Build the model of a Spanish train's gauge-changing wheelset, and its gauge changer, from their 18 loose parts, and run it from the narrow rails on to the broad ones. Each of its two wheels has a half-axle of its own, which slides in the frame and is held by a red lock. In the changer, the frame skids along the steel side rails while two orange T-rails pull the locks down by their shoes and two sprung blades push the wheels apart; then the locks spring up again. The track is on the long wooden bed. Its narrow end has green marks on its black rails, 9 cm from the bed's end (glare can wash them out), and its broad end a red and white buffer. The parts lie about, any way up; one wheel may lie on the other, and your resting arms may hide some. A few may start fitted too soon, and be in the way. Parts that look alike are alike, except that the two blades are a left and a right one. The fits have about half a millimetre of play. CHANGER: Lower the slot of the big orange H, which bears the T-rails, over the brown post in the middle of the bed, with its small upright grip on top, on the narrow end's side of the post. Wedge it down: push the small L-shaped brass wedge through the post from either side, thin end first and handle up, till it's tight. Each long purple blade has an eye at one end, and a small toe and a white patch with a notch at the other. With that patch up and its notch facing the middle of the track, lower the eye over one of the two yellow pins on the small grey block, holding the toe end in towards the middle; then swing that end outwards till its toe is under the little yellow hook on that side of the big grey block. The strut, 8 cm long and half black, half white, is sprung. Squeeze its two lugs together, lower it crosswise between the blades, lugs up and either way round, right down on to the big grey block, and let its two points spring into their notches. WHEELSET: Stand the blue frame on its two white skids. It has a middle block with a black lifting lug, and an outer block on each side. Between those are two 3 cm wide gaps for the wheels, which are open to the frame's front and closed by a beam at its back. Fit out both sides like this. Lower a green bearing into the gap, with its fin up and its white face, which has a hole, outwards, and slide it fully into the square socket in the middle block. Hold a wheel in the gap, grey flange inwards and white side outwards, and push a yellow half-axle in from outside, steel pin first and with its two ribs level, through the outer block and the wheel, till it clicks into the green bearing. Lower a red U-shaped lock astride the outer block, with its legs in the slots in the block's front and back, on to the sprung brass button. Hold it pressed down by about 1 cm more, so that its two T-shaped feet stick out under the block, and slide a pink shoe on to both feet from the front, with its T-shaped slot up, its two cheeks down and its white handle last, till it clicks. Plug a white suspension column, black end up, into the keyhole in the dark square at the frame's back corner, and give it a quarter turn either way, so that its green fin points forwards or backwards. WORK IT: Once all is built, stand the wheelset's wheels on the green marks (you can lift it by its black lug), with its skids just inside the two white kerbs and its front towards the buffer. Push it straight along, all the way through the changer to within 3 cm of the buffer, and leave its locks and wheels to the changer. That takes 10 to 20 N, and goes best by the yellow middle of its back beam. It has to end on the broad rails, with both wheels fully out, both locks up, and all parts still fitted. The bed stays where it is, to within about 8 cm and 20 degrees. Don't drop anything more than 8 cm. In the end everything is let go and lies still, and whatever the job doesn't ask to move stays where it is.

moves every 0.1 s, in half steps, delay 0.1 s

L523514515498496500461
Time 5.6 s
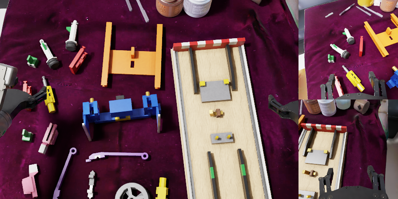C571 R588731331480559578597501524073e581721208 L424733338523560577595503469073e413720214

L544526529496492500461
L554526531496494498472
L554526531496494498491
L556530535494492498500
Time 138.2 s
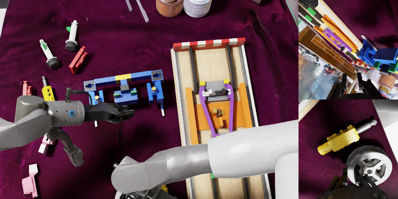C571 R494767277500600500448500415014e567671284 L489733318579557523441559555021e383660255

R502472500500502500490 L494498470492476472500
R504442500500504500490 L494498470490476471500
R513428509502510502490 L496500474493480476500
R523430515502514502490 L497504478493482480500
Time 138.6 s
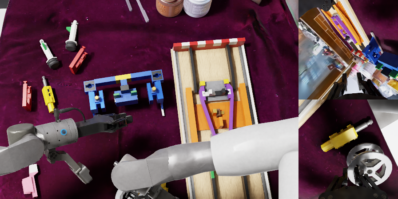C571 R495761277501600500445500416014e569667285 L488731314584542535446573542021e379662247

R529432516502514502490 L499500480495484482500
R519456509502508502490e518442503 L497502484495490490500
R521458511502508502490e520436499 L499502484495490488500
R535446512502512500490 L497498486497486484500
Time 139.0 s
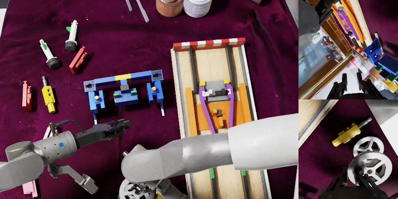C571 R500749280500600501438500422014e575657285 L488730311584533543451580535021e378663243

R539436518504516502490 L497502480495484482500
R523458513502510502490 L497502486495490488500
R523460515502508500490e521448489 L499504484493490488500
R533450516500512500490e529438482 L497498486495486484500
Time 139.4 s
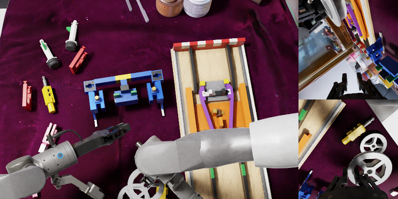C571 R506740282499600502431501427014e582647283 L487730309583525550457585529021e378665242

R540440528504516502490 L499500480495486482500
R525462516502510502490 L499504486495490488500
R524470525502508500490 L499504484495490488500e500516492
R530468538500512500490e523464481 L499498484495486484500e501520492
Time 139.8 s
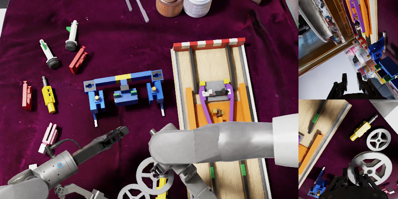C571 R512731287499600503425501434014e588638279 L486729306580518557464590523021e378667241

R537462554502516502490e528460474 L499498482495484482500
R524476533502510502490 L501500488497492488500
R512490539502510500490 L501502486495492488500
R509498556500514500490 L497500486495486484500
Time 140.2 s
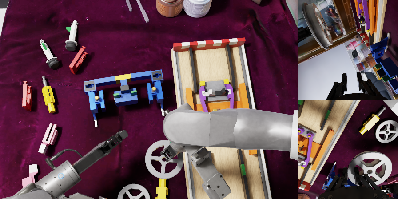C571 R518726295499600505420502440014e592633276 L486728304576510564472594518021e378670240

R510500569500518502490 L499500480495484482500
R504502540500510502490 L501502484495492488500
R482502531500510502490 L503502486495492488500
R464502532500510502490 L499500488495488486500
